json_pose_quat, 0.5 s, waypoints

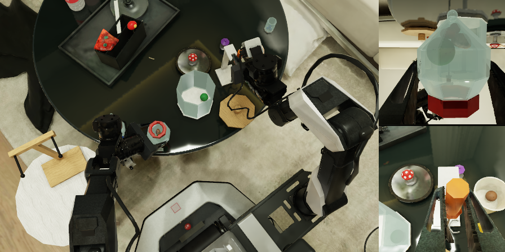R 448 -404 190, 87 -23 -42, -27 -96 -2, 16. L 423 -87 97, 1 -82 -58, 100 2 -1, 66. Camera 167 -18 992, 23 -17 -96, -59 -81 0
{"right": {"position": [0.448, -0.404, 0.190], "rotation": [0.065, 0.836, -0.117, 0.533], "gripper": 0.016}, "left": {"position": [0.423, -0.087, 0.097], "rotation": [0.326, 0.619, 0.636, -0.325], "gripper": 0.066}}

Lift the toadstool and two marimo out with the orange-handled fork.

{"right": {"position": [0.453, -0.405, 0.186], "rotation": [0.068, 0.835, -0.118, 0.533], "gripper": 0.000}, "left": {"gripper": 0.052}}
